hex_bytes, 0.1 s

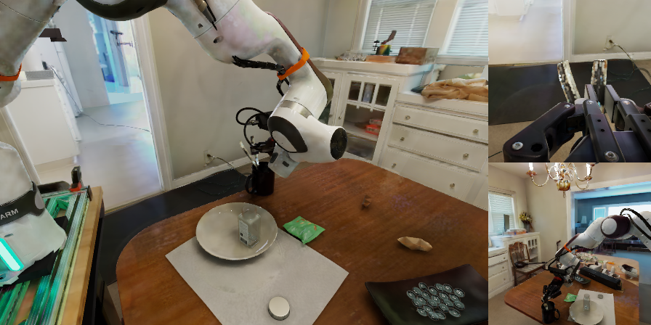R 32 324 749, -50 34 79, 85 2 53, 15. Camera 485, -1 46 89, 100 2 0

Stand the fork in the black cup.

8078037FD800800800FFF
